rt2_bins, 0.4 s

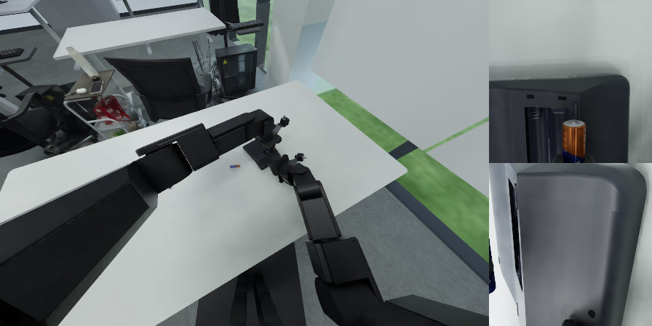R 521 -75 25, 67 51 -54, -43 -34 -84, 0. L 573 -79 56, 2 -32 -95, -82 -55 16, 9. Base. Camera 218 23 545, 50 2 -87, 1 -100 -1

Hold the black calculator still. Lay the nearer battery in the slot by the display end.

0 128 128 128 128 128 128 255 127 128 122 129 128 127 255 128 128 128
